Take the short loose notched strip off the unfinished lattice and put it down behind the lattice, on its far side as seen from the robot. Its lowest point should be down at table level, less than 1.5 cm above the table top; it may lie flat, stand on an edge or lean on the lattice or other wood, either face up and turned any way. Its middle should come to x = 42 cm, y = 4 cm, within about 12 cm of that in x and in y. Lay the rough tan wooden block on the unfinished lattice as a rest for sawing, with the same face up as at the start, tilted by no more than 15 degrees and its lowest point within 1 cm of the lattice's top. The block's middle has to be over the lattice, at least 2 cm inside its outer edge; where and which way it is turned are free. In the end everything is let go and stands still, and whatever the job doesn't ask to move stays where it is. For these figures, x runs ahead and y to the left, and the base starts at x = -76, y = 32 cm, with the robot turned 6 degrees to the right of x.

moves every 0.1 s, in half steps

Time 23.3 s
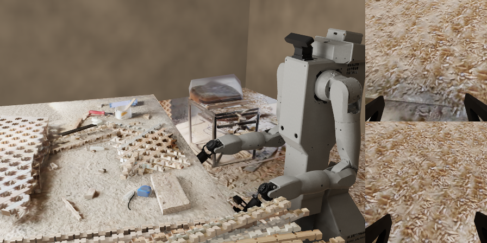C520 R503769778425563478461485591090e646736826 L558771646431564466466513593089e696736708 E500533

R509498504 L504496502
R521496502 L507494499
R541490510 L515488500
R563494521 L524486504
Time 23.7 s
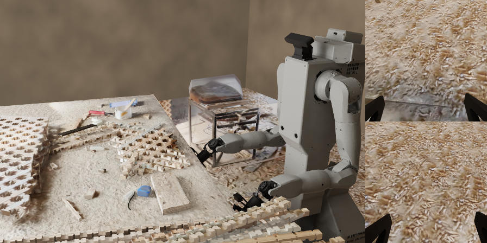C520 R507766779425562478461485591090e650736828 L559768647431563466466513593089e697736708 E500533

R574486526 L528478505501496498500
R575480522502496496500 L528472505
R555480514 L522476500503496499500
R542462509501492498500 L522466498503494499500
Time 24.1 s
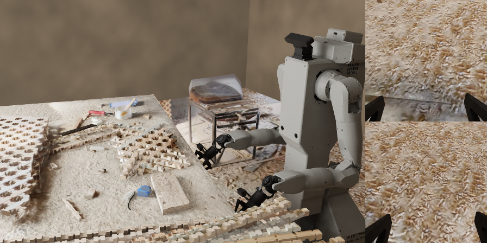C520 R519762783426563477460486590090e660735834 L564762648432564465465513593089e700736710 E500533

R540442503502488496500 L524454499505490498500
R528410494501484498500 L528442501504488500500
R519402491503482499500 L524440504504488500500
R512398486503480499500 L527442502505490498500
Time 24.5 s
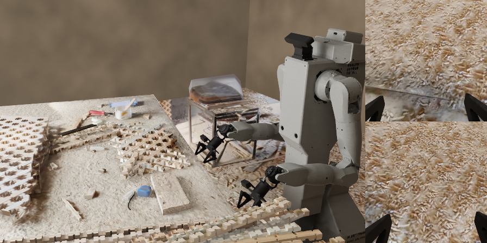C520 R524747782431566470450487586090e658732843 L568750649435566463459510591089e701736712 E500533

R511394485503480499500 L526442500505490498500
R512390487503480497500 L529438499506488496500
R507424492503488497500e376390687 L523456492502492494500e564454345
R511416489504484495500e350380698 L527450492503494493500e561456320
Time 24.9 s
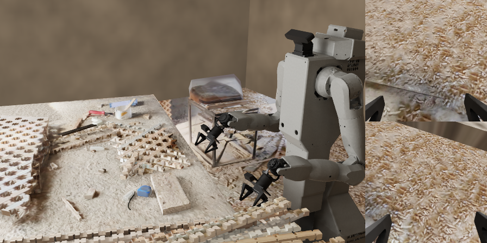C520 R524733780433565464444488582090e648723857 L571743650436567462454506588089e706730704 E500533

R518394488507478492500e323354704 L535436488503490493500e550456330
R521364485507474492500e303326705 L538418492503488493500e539454347
R525342480508468490500e286298700 L539408494503488493500e528456369
R530328475509464489500e271268694 L539404494504488495500e516460392
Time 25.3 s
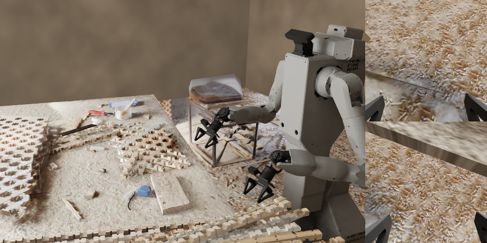C520 R524723777436565459439489578090e635714872 L577733650441570460448505585089e712725686 E500533

R531352482511468489500e295276673 L526430495501492498500e509470426
R533350468512464487500e293276646 L519436495500492500500e501484461
R533350455512458486500e297264620 L520440493501490498500
R531360435514454486493e305266584 L519440501505494504500
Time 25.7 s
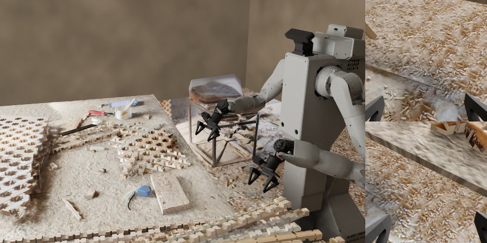C520 R526711771443567452430491571088e619700883 L581721650443570458445504583089e713721678 E500533

R522384451513462490493e339270572 L512456498503492497500
R516404440513460490500e353292541 L515462500502492494500
R510434448513466490500e379316526 L514462497504492495500
R507454431510464491496e388346499 L517454501504492495500
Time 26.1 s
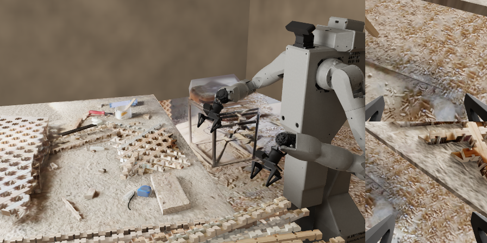C520 R529697763452570447420490559081e604678887 L583715650444572458442503581089e715713683 E500533

R504468417509460489500e393370476 L519448497502492501500
R500482433506468492500e414382478 L514460497503492497500
R496490436505470493500e423394473 L512468498504494495500
R494492426505468493495e422406459 L514460497504492495500
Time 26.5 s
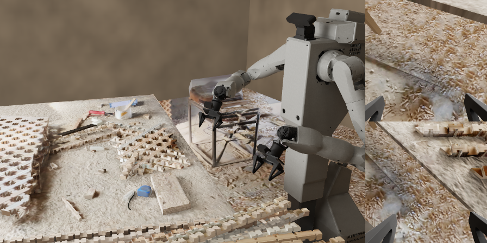C520 R531693754463573442412494548077e594662884 L586708651447573457439502579089e716704688 E500533

R490488414505464493495e420416443 L519448495503490497500
R492486415504466495500e426424439 L519452497503490497500
R494484404502464494495e426430428 L518452503503492497500
R497486402502466494495e430434424 L517452501504492495500
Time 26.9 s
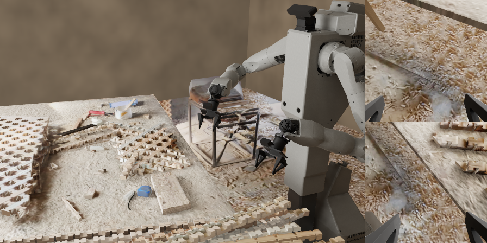C520 R530690744475575439406497534068e585650878 L589700651449574456436501576089e717696694 E500533

R496484410502470496500e437436427 L519452497504492495500
R494484430501478498500e453438442 L512464496503494497500
R494480446500482500500e463454454 L510470496502494496500
R496476462500488500500 L510472496502494496500
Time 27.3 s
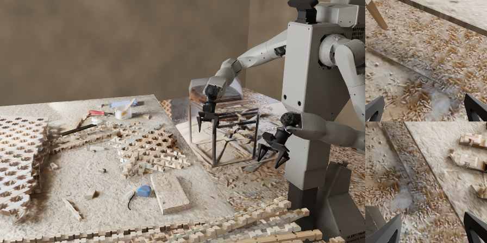C520 R530690733485576437402499521067e577642868 L590695651450575456434500575089e718688697 E500533

R499482471500490500500 L510478496503494497500
R502488479501492498500 L510480497503496497500
R508492480501492498500 L510482496e502478512
R507496483500494500500e481474488 L509488495
